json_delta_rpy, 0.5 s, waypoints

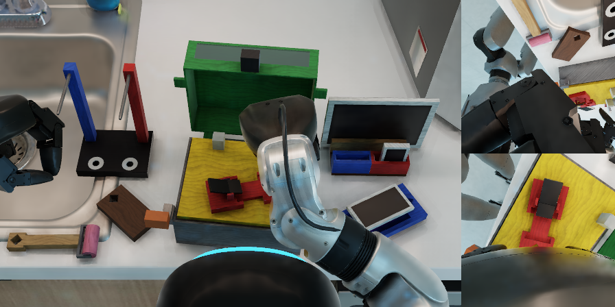R 343 -23 97, -5 13 -99, 90 45 1, 61, tips -44 45 122, -44 115 117, -61 44 48. L 295 231 150, -26 -59 -76, 91 -40 -1, 0, tips 35 86 117, 35 91 113, 60 45 48. Camera -114 -2 757, 59 3 -81, 4 -100 -2

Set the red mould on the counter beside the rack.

{"right": {"position": {"x": -0.2, "y": 1.8, "z": -24.6}, "rotation": {"roll": 0.1, "pitch": -0.1, "yaw": 0.1}, "grip": 0.70, "thumb": {"thumb_x": 0.0, "thumb_y": 0.5, "thumb_z": 0.0}, "index": {"index_x": 0.2, "index_y": -0.7, "index_z": 0.0}}, "left": {"position": {"x": 0.1, "y": -0.1, "z": -0.1}, "thumb": {"thumb_x": 0.0, "thumb_y": 0.2, "thumb_z": -0.1}, "index": {"index_x": 0.1, "index_y": 0.2, "index_z": 0.1}}}
